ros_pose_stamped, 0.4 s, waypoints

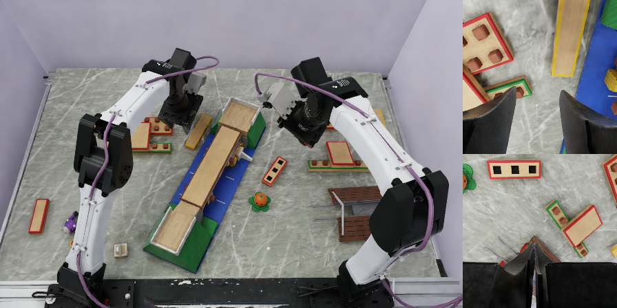R 328 -200 193, 31 16 -94, 81 -56 17, 0. L 457 115 77, 27 -11 -96, -38 -93 0, 46. Camera -189 9 974, 52 -4 -85, -2 -100 3
right_pose: {position: {x: 0.3284, y: -0.2002, z: 0.1926}, orientation: {x: 0.866, y: 0.468, z: 0.176, w: 0.004}}
right_gripper: {position: 0.0000}
left_pose: {position: {x: 0.4565, y: 0.1153, z: 0.0771}, orientation: {x: 0.971, y: -0.190, z: 0.144, w: 0.028}}
left_gripper: {position: 0.0456}

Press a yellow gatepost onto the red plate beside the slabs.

right_pose: {position: {x: 0.3281, y: -0.2162, z: 0.1986}, orientation: {x: 0.886, y: 0.423, z: 0.192, w: 0.011}}
left_pose: {position: {x: 0.4520, y: 0.0914, z: 0.0631}, orientation: {x: 0.973, y: -0.192, z: 0.126, w: 0.035}}
left_gripper: {position: 0.0461}
